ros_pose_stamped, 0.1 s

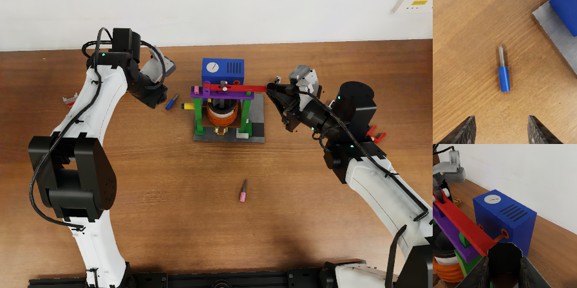R 418 -119 238, 71 66 -25, 68 -73 1, 22. L 500 179 103, 30 -24 -92, -63 -77 -1, 42. Camera 70 30 787, 37 -2 -93, -3 -100 1
right_pose: {position: {x: 0.4181, y: -0.1188, z: 0.2380}, orientation: {x: -0.734, y: -0.290, z: -0.573, w: 0.221}}
right_gripper: {position: 0.0216}
left_pose: {position: {x: 0.5003, y: 0.1788, z: 0.1033}, orientation: {x: 0.923, y: -0.331, z: 0.186, w: 0.062}}
left_gripper: {position: 0.0422}

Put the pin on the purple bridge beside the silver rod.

right_pose: {position: {x: 0.4180, y: -0.1187, z: 0.2381}, orientation: {x: -0.734, y: -0.291, z: -0.573, w: 0.220}}
right_gripper: {position: 0.0000}
left_pose: {position: {x: 0.5079, y: 0.1720, z: 0.0869}, orientation: {x: 0.943, y: -0.296, z: 0.146, w: 0.044}}
left_gripper: {position: 0.0432}
